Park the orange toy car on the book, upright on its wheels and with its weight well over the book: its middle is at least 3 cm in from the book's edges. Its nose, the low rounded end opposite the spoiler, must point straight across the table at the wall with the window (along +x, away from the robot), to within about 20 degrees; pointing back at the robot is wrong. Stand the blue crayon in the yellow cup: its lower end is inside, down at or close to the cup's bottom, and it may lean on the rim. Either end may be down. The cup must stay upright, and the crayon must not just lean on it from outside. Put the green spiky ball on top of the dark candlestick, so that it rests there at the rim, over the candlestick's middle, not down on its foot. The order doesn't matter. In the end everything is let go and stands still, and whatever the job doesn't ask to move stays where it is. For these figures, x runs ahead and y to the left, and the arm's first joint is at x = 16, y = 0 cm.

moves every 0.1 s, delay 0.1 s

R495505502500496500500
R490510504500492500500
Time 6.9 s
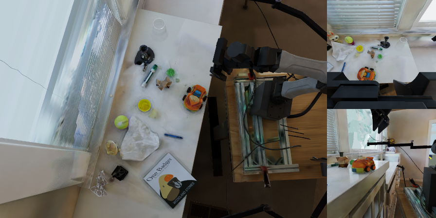C580 R549793348429568520524497597073

R482518507501485499500
R475529509501480497500
R470539509501475495500
R469542508500472495500
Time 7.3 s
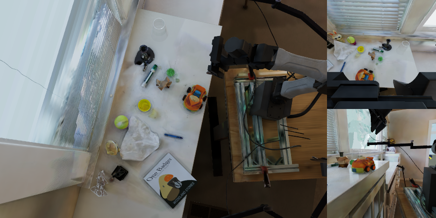C580 R544795351426566513514496599073

R469539507500470497494
R468534507501469499494
R466531507501469501495
R466530507501469501500
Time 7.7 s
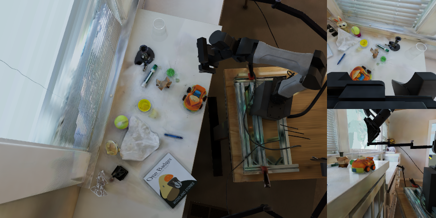C580 R536807355429571495489497599065

R468532508500469501500
R470534508500469500500
R474537507500469498500
R480539504499471496500
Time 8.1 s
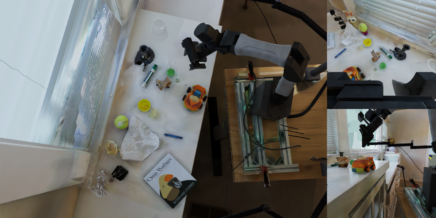C580 R524814361431569477463493593067

R492534498497478495500
R499533496496480493494
R502531496496483493494
R499530499496484493500
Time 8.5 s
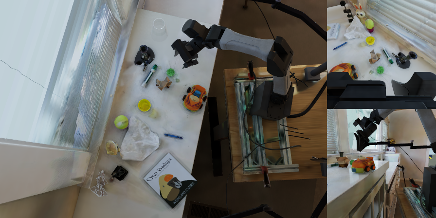C580 R516820363436569465444490582060

R502532498496486492500
R508530497495490491500
R510528496495491492500
R510526496494492492500
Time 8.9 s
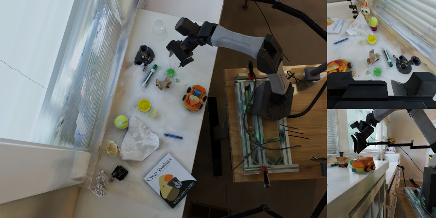C580 R512823364441569459434489575060

R507525497495493492500
R507526498495493492500
R508527497495493492500
R509527496494494492500
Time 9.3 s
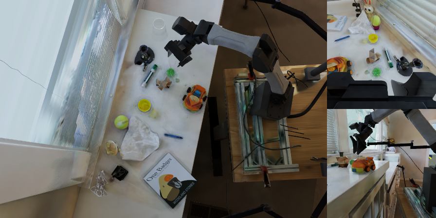C580 R510825365444570456430488570060

R511525496494496492500
R513523495494497492500
R513520495494498492500
R512519496494499492500
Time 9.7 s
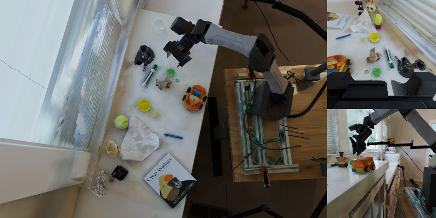C580 R510826365446570453427489568060

R511520496494499493500
R511521496494499493500
R511520497495499493500
R509514497496500495500
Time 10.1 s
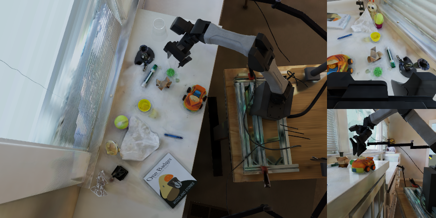C580 R511829365448570451426493567060

R505505498498500497500
R501499498
hold
R499498500
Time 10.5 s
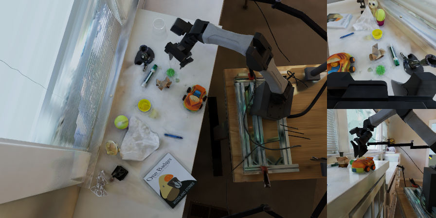C580 R513831364452571449426498568060

R499498500
R499498500
R499499500
hold
R499499500
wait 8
R494506493
R490512487
R489514487
R488515485
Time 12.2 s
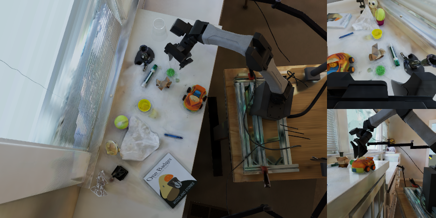C580 R512833363451571449426498568060

R487514487
R488515491
R492514495
R493515497
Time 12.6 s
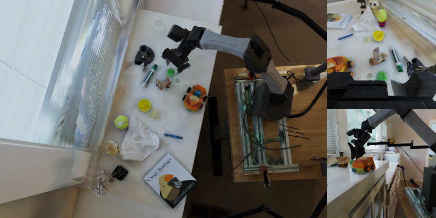C580 R509835359451570448426497567060

R494517497
R494518496
R494521494501501497500
R495523494501501496500
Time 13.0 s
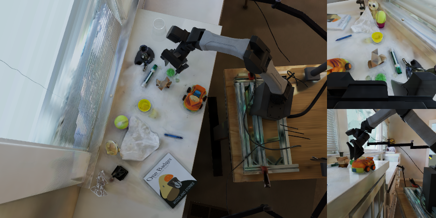C580 R507835358449569449426495567060

R497523496501501496500
R499520498501502496500
R499517500501502497500
R500516500501502497500
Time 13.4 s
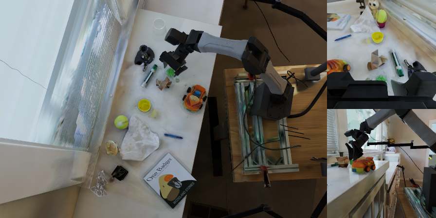C580 R506837357450569448426496567060

R500515500501502497500
R500515500501502497500
R500513500501501497500
R500510500
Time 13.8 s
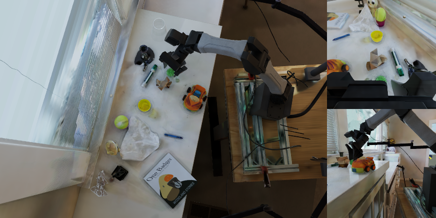C580 R506838357450570449426496568060

R501506500
hold
R500498500
R500497500
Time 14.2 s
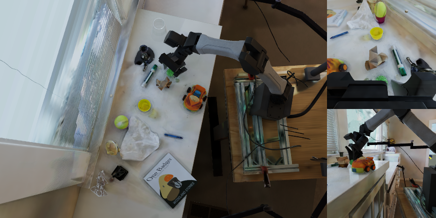C580 R506841357451571450427498568060

R500497500
R500498500
R500498500
R500497500
R500498500
R500498500
R500498500
R500498500
R500498500
R500498500
R500498500
R500498500
R500498500
R500498500
R500498500500500500493
R500498500500500500493
R500498500500500500487
R500498500500500500487
R500498500500500500487
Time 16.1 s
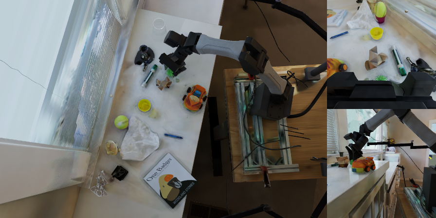C580 R506841357451571450427498568043

R500498500500500500487
R500498500500500500493
R500498500500500500487
R500498500500500500487
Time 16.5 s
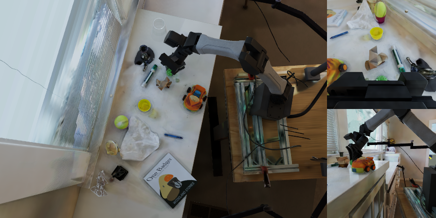C580 R506841357451571450427498568031

R500498500500500500493
R500499500500500500487
R500498500500500500493
R500499500500500500493
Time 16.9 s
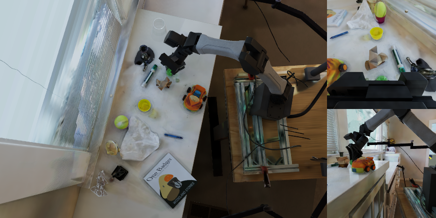C580 R506841357451571450427498568030

R500499500500500500493
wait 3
R495487504
R490475509
R482464516500507502490
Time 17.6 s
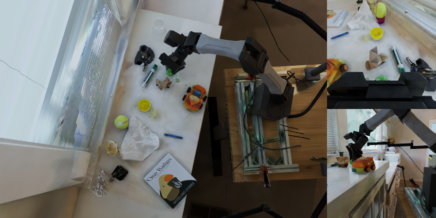C580 R506838357451571450427497568030

R481467520498514502490
R489487517495520498490
R492495518494525497490
R489494522496528501490
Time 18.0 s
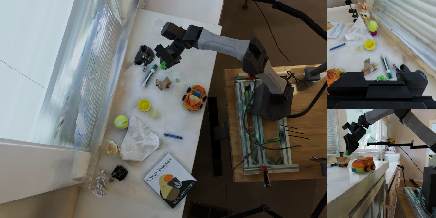C580 R499826360443568454434494574030

R485489524497530505490
R483481525499530508490
R479474526500531511490
R478474526501531512490
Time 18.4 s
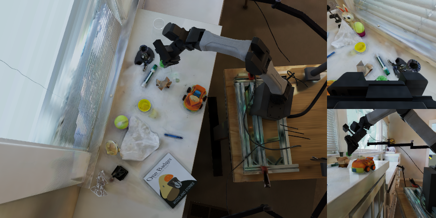C580 R498826363435568467454499589030

R479476524500530511490
R480480523500530511490
R481482520500530510490
R482482517499530510490
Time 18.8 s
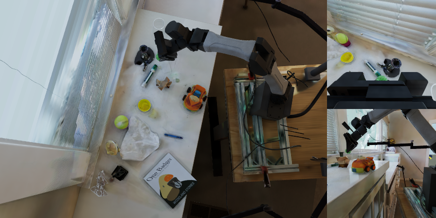C580 R494822369424564487481496598030

R482481515499530511490
R483479516500530511490
R485478518500530511490
R487479517500527511490
